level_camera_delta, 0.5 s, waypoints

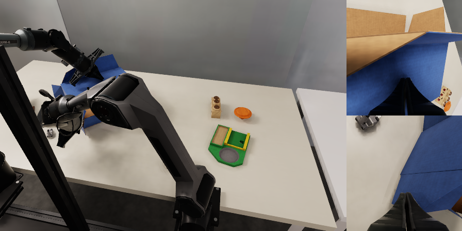R -325 557 610, -10 76 65, 35 -58 73, 0. L -277 473 793, 44 81 37, 64 -58 50, 0. Camera 630, 1 64 77, 100 -1 0

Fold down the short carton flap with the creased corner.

R528495528516521502500 L502510495497501502500
